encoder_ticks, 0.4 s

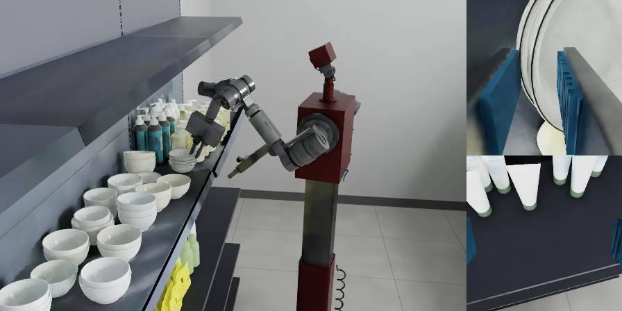R joints 114 -89 73 77 -7 -54 -158, 518 -372 -208, 74 0 -67, -2 -100 -2, 74. L joints -51 88 51 -76 42 -54 48, 488 150 84, 42 -5 -91, 91 -4 42, 20. Torso joints 388. Base. Camera -371 1927 791, 34 -88 -34, -93 -36 0
3344,1040,2882,2927,1972,1435,245,74,1472,3045,2633,1185,2526,1437,2589,20,388,0,0,2048

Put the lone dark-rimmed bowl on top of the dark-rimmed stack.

3344,1040,2882,2927,1972,1435,245,74,1463,3045,2628,1191,2521,1423,2592,20,388,0,0,2048
